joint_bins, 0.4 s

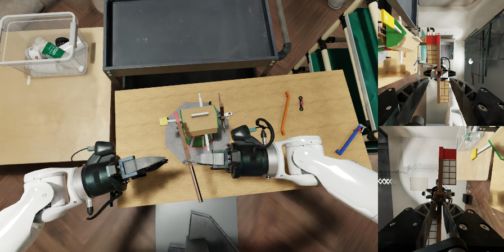R joints 10 -26 -30 -113 159 37 26, 344 14 363, 3 100 -1, -1 -1 -100, 9. L joints 15 -3 4 -119 -157 40 -20, 348 84 365, 24 -97 0, 1 0 100, 42. Camera 308 22 861, 24 -1 -97, -4 -100 0

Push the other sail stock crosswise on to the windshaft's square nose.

138 138 129 123 136 127 113 0 127 125 127 140 147 140 120 146
